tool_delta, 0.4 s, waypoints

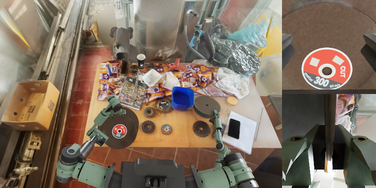R 621 1305 620, 21 27 94, 6 -96 26, 6. L -210 1271 575, -1 100 6, 98 0 19, 74. Camera 1364, -1 85 53, 100 1 0

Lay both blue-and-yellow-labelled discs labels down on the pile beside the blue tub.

R500503502503500499534 L500500500500499500502
